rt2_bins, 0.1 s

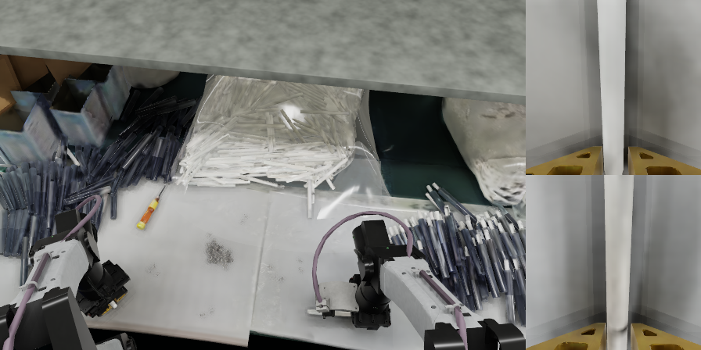R 185 -189 12, -1 0 -100, 100 9 -1, 11. L 140 313 12, 1 1 -100, 83 -56 0, 11. Camera -99 -31 859, 57 8 -82, 14 -99 0

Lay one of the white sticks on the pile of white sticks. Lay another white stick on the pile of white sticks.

0 128 128 128 128 128 128 255 128 128 128 128 128 128 255
